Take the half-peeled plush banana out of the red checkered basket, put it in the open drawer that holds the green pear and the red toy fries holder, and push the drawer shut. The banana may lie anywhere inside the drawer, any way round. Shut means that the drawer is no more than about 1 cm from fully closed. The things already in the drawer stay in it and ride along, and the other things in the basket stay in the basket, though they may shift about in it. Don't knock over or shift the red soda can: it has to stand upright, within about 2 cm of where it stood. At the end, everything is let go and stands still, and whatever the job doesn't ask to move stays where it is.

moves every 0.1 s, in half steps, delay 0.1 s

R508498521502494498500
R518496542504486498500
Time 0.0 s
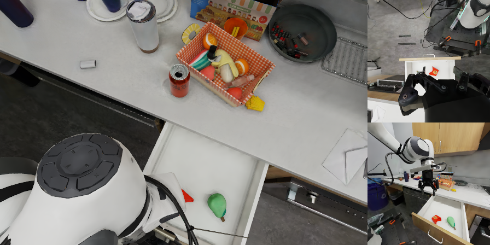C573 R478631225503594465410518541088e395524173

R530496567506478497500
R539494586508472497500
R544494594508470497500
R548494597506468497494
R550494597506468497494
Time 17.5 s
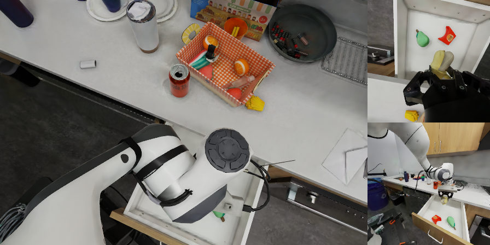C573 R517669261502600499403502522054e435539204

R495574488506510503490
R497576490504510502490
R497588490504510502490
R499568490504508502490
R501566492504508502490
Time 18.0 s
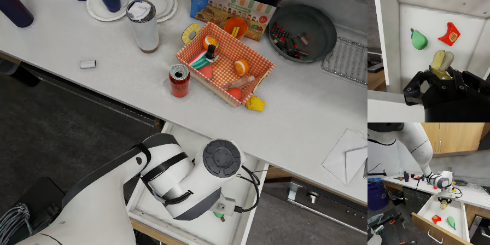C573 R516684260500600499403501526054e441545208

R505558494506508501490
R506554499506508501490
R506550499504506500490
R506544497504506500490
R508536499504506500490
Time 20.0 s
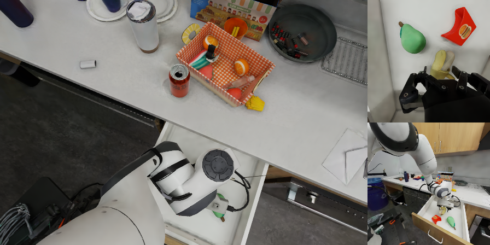C573 R517702260499600500405499531082e449555213

R496500498
R494500497
R494500497
R496498498
R496498500
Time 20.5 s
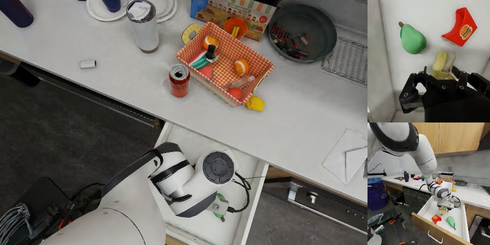C573 R517702259499600500405499530082e449555213

hold
R498496500
R498496500
R498496500
R498496500
R498496500
R498496500
R498496500
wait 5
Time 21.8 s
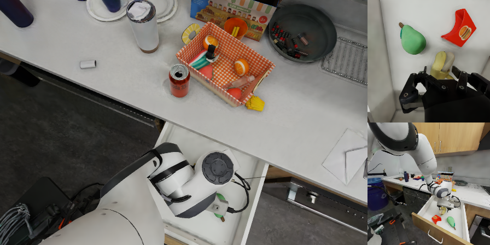C573 R516702259499600501405499530082e448554212

hold
R500478498
R498454496
R494414475502502500500
R486382455
R481392426504504502500
R474412407506504503500
R471438397508506503500
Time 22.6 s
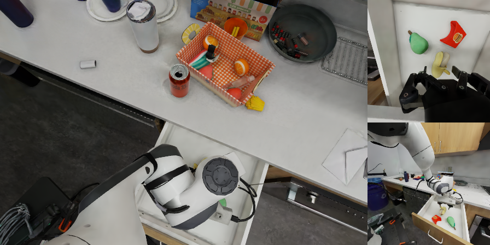C573 R517688255501600503405500531082e443546206

R473464419506504503500
R477470426506504501500
R480470428508504499500
R483468420510504499500
R488470435508504499500
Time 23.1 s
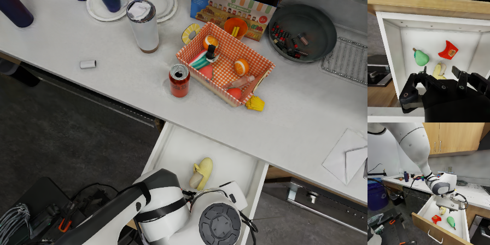C573 R513681239500600507406497534082e436537196

R490468431508504497500
R488466429508504497500
R487464421510504497500
R490468435508504497500
R488468433508504497500
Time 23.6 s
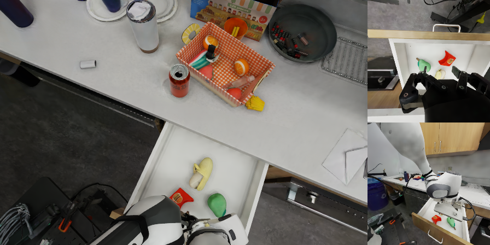C573 R511676224500599512407496537082e430532189

R486470430509504495500
R483470420510504495500
R488474435509502495500
R484478430508502497500
R481484426508500497500
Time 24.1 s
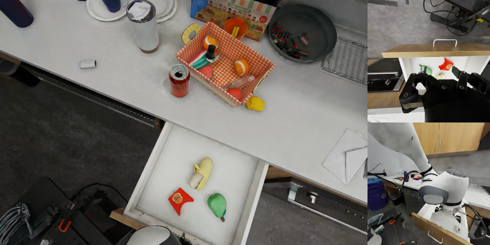C573 R507672211502598518408495540082e423529183

R475486417510500497500
R480488432508500497500
R481508438508500497500
R481530444510500497500
R481548442510500497500
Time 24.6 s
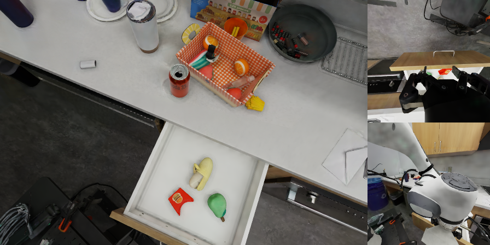C573 R502672198503597524409494540082e419527180

R494570457509500495500
R506588474506498497500
R517602491506498499500
R522586500
R542570528506498497500
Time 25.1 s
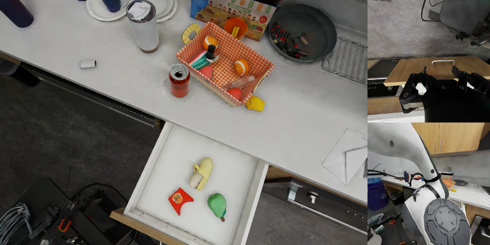C573 R497684192505595530409493540082e426529180

R557556553509500493500
R568546574511500491500
R571536587513500491500
R572526591513500491500
R572520593515500491500
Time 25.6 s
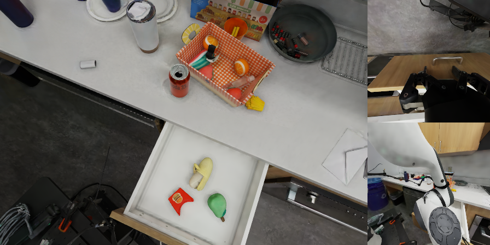C573 R501692201508594534408494540082e436535183

R568512588515498493500
R571508599515498491500
R573508603517500491500
R577508609517500489500
R568508592515500491500
